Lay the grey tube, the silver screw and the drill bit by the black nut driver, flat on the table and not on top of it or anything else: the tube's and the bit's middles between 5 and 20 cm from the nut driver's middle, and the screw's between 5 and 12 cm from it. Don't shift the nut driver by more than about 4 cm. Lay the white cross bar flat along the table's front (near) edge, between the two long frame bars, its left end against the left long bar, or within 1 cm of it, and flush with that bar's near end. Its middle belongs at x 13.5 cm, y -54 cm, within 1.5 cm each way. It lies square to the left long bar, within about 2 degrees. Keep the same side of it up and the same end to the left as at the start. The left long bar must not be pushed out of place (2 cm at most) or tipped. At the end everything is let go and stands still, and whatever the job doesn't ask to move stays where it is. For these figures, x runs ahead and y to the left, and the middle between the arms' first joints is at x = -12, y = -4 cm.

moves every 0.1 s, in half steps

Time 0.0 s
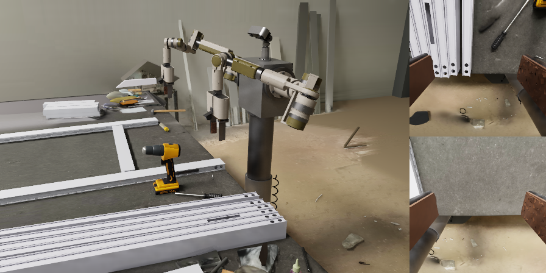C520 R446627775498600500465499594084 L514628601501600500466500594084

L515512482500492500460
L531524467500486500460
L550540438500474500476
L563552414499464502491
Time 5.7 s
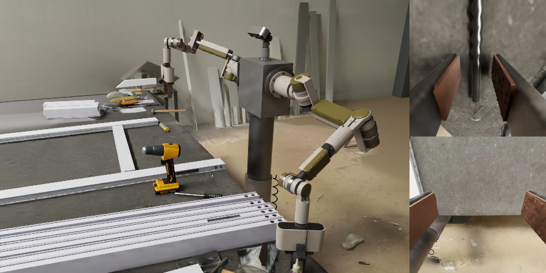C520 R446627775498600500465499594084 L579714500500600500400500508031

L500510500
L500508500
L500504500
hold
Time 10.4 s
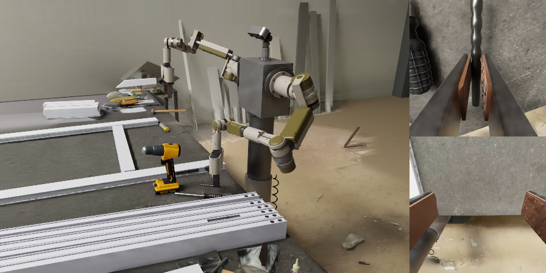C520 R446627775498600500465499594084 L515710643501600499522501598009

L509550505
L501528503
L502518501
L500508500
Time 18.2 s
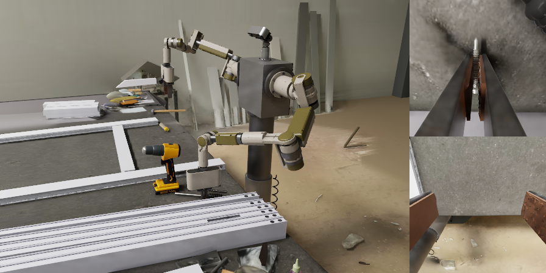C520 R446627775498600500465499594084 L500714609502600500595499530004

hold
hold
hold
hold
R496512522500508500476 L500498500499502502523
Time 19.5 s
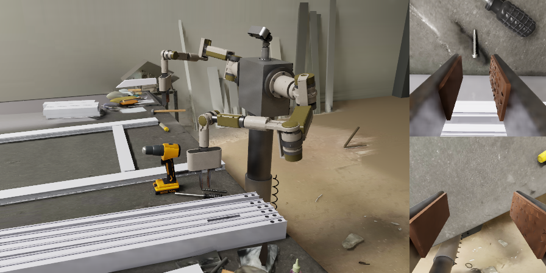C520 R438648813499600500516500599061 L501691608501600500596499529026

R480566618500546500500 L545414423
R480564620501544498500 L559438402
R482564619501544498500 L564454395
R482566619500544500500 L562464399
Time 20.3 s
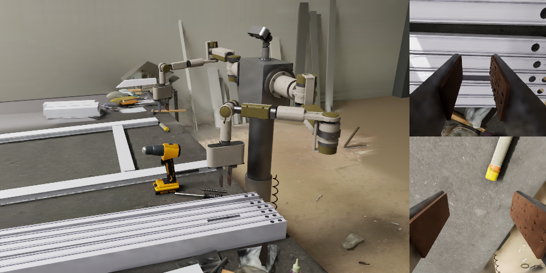C520 R427677865499600499576501565061 L522671576501600500596499529026

R484570613501544498500 L504498495
R488578598501536498500
R490586579501530498500
R498570542501516498500
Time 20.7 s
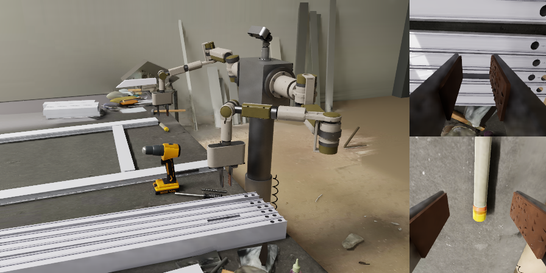C520 R424693884499600500590501544061 L522671575501600500596499529026

R504550512
R502526501
R502508501
hold
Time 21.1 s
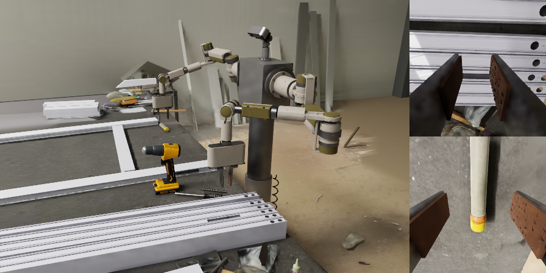C520 R424697884500600500590500544061 L522671575501600500596499529026

hold
R500518500500502500491
R502536501500502500491
R504558501500502500500
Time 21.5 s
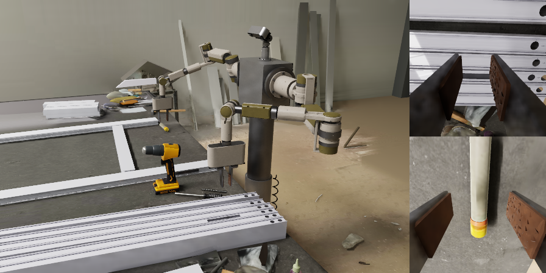C520 R424703884499600500590501543053 L522671575501600500596499529026

R504574501500504500500
R506562500
R504544499
R503526499
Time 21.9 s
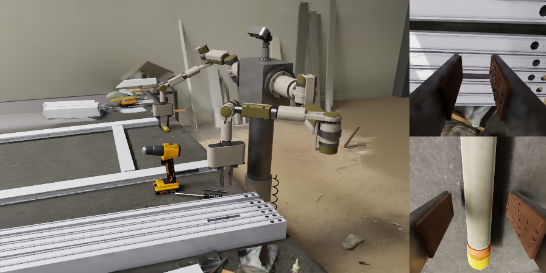C520 R424714884499600500591501541052 L522671575501600500596499529026

R503516499
R500508500
hold
hold
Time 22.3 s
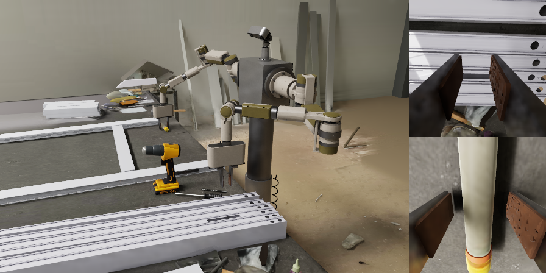C520 R425715884499600500591501541052 L522671575501600500596499529026

hold
R500500500500500500460
R500500500500500500460
R500500500500500500468
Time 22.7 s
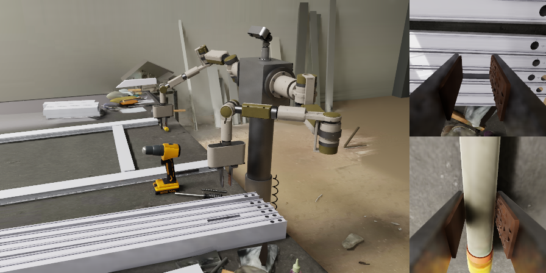C520 R425715884499600500591501541027 L522671575501600500596499529026

R500500500500500500473
R500500500500500500474
R500500500500500500474
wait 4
R500488500
R500474500
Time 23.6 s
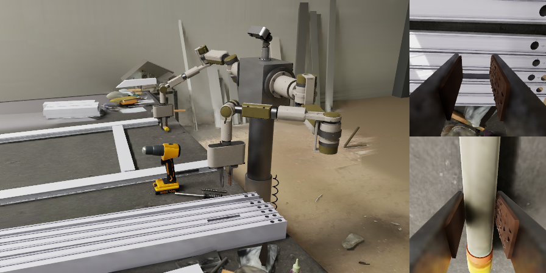C520 R425714884500600500591500542027 L522671575501600500596499529026

R500438494
R500408487
R508414443499494502490
R518434404499488502490
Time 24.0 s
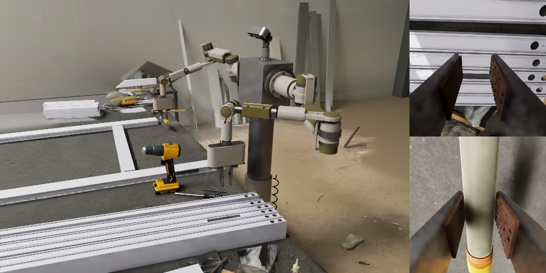C520 R427698876500600500590500544027 L522671575501600500596499529026

R526466382499484502490
R531488375500484500490
R535498370500484500490
R532500371500484500490
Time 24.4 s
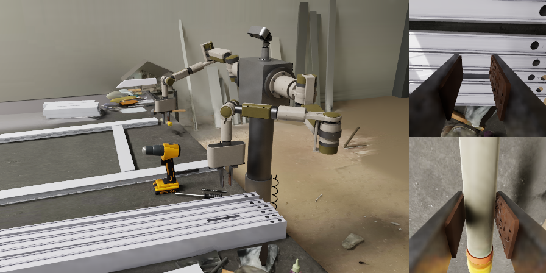C520 R433695853500600500585500552027 L522671575501600500596499529026

R534500372500484500490
R535500370500484500490
R535500370500484500490
R533500369498484499490
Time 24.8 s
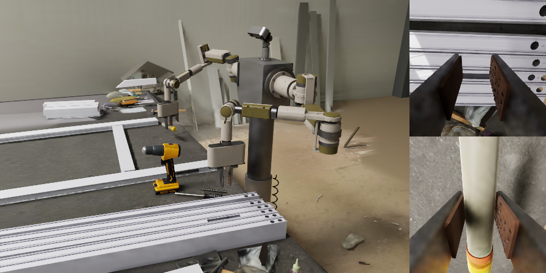C520 R441695823500600500578500562027 L522671575501600500596499529026

R533500369498482499490
R533500369500482500490
R533500367500484500490
R533500367500484500490
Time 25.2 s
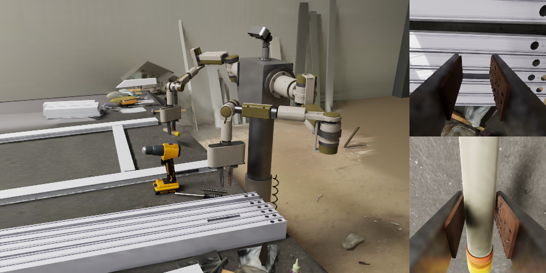C520 R448696796500600500571500570027 L522671575501600500596499529026

R537500369500484500490
R540498368500482500490
R545498370500482500490
R549500371498484499490
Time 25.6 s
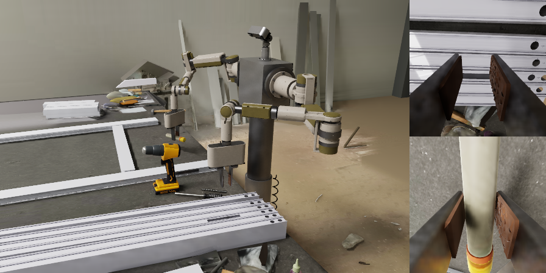C520 R457695769500600500562500578027 L522671575501600500596499529026

R551500372498484499490
R553500372500484500490
R553500372500482500490
R551500372500482500490
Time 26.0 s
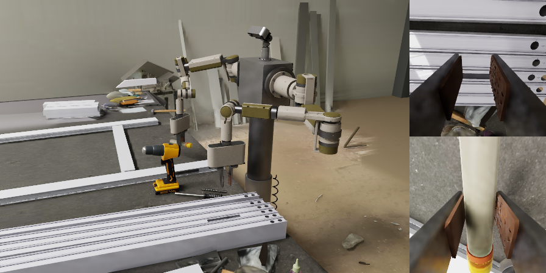C520 R467695743500600500553500585027 L522671575501600500596499529026

R551498372500484500490
R553498372498484499490
R555500373498484499490
R555500373500484500490
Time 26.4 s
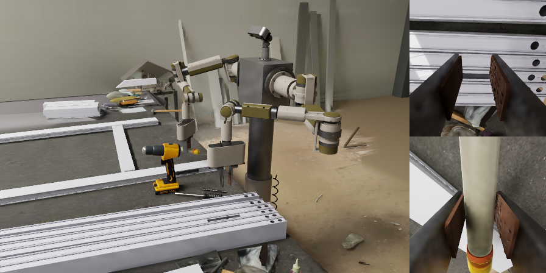C520 R477695717500600500544500590027 L522671575501600500596499529026

R553498372500484500490
R553498372500484500490
R555498373499484502490
R555498373500484500490
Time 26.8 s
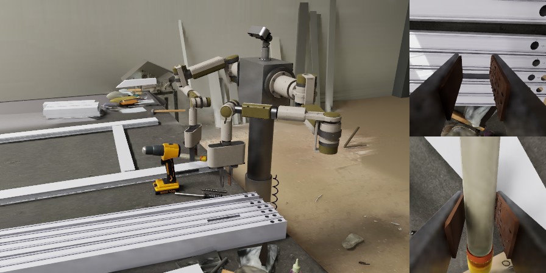C520 R487695690500600500533500594027 L522671575501600500596499529026

R554510375500484500490
R553522377498484499490
R542560415500490500490
R529590451500494500490
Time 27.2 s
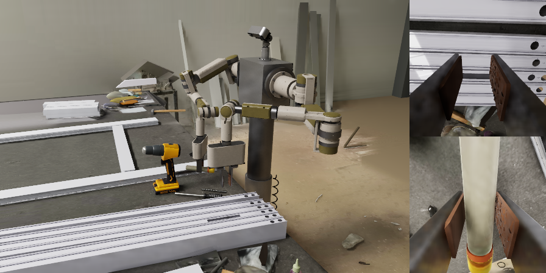C520 R495704669499600499524501597027 L522671575501600500596499529026

R518578481
R510552497
R501530503
R501518503
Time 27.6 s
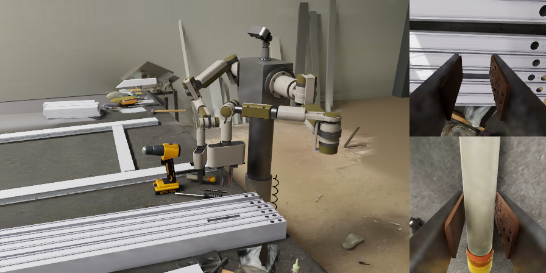C520 R496714668500600500524500597027 L522671575501600500596499529026

R500510500
R500508500
hold
hold
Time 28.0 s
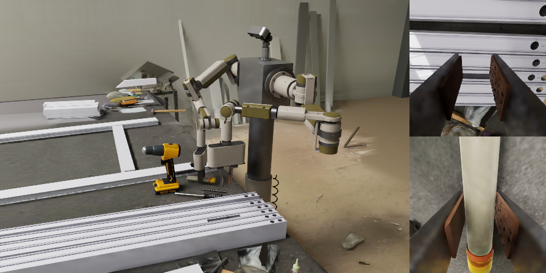C520 R496715668500600500524500597027 L522671575501600500596499529026

hold
hold
R500500500500500500540
R500500500500500500540
R500486500500500500540
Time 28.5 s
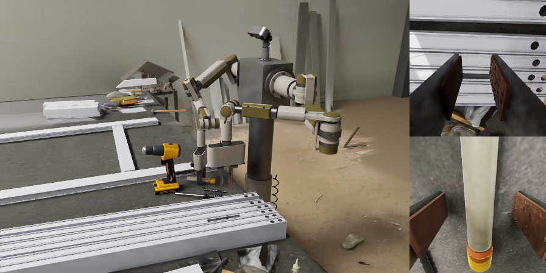C520 R497715668500600500524500597069 L522671575501600500596499529026

R500474500500500500520
R496438505500502500509
R492406510
R463414544497510501500
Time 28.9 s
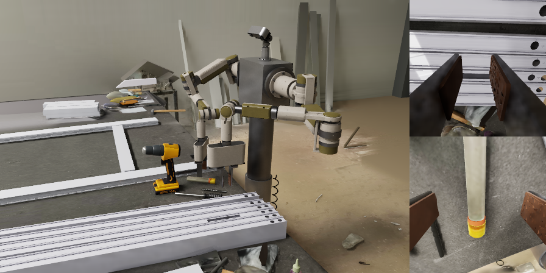C520 R496701671501600499525500597083 L522671575501600500596499529026

R438436577497518503500
R414470596497522503500
R408492601497522503500
R402500600497524501500
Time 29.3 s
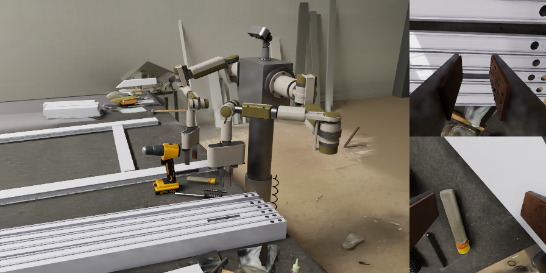C520 R480695690499600497539503592083 L522671575501600500596499529026

R399502595497524501500
R394500593497524503500
R394500591497524503500
R394500591497524503500
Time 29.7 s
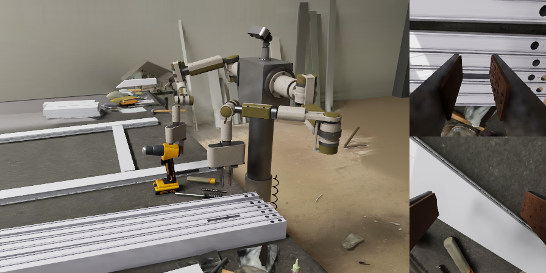C520 R459695708496600495554506584083 L522671575501600500596499529026

R395500589497524501500
R395500589497524501500
R394500591497524503500
R396500592497524503500
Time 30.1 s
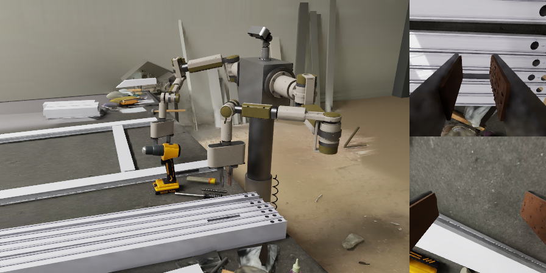C520 R437695727494600493568509573083 L522671575501600500596499529026

R396500592499524504500
R397500590499524504500
R397500590497524503500
R397500590497524503500
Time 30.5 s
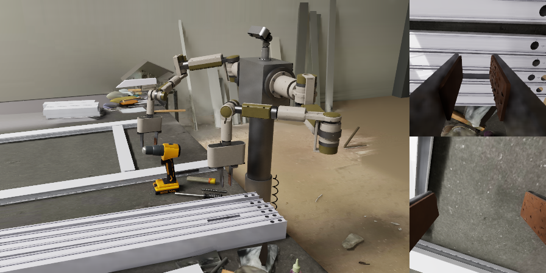C520 R415696745491599492579512560083 L522671575501600500596499529026

R397500590499524502500
R397500590499524502500
R398500588499524504500
R398500588499524504500
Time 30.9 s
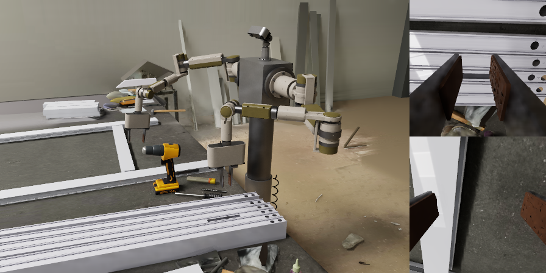C520 R394696764487599494588514546083 L522671575501600500596499529026

R400500587499522504500
R404498582499522504500
R410498578499522504500
R436500553499516502500
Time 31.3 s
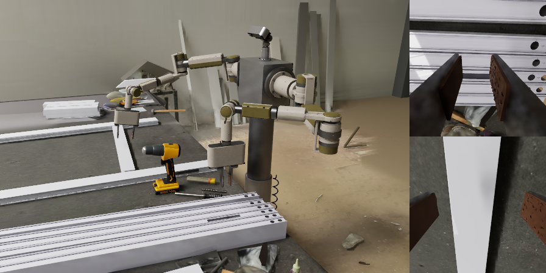C520 R374696781484599495593517531083 L522671575501600500596499529026

R460500532499510502500
R483500513
R496500505
hold
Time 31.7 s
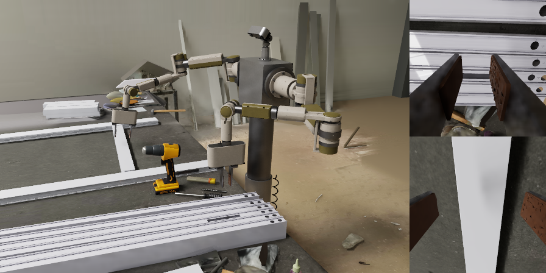C520 R371696784483598495594518529083 L522671575501600500596499529026

hold
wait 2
R500516500
R498532499
R496554499
